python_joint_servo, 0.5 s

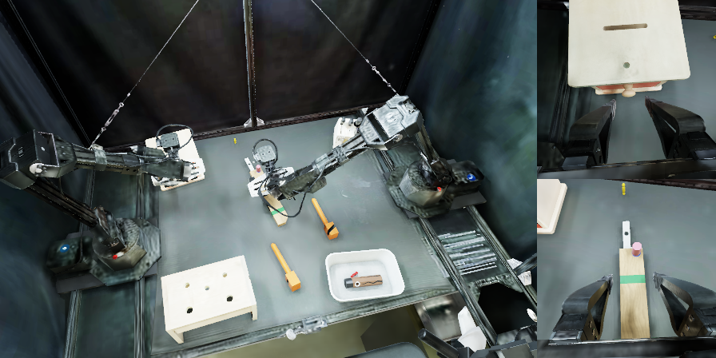R joints 1 33 1 -59 61 114, 147 27 46, 75 16 -64, 21 -98 0, 57. L joints 16 -15 53 48 56 -112, 186 286 83, 62 9 -78, 14 -99 -1, 42. Camera -510 150 905, 60 -13 -79, -22 -97 -1
right.servo_j([0.017, 0.584, 0.024, -1.037, 1.058, 1.984])
right.gripper.move(0.057)
left.servo_j([0.278, -0.263, 0.928, 0.840, 0.978, -1.952])
left.gripper.move(0.042)

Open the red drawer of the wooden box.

right.servo_j([0.004, 0.610, 0.027, -1.060, 1.031, 2.015])
right.gripper.move(0.058)
left.servo_j([0.319, -0.222, 0.948, 0.891, 0.917, -1.994])
left.gripper.move(0.041)
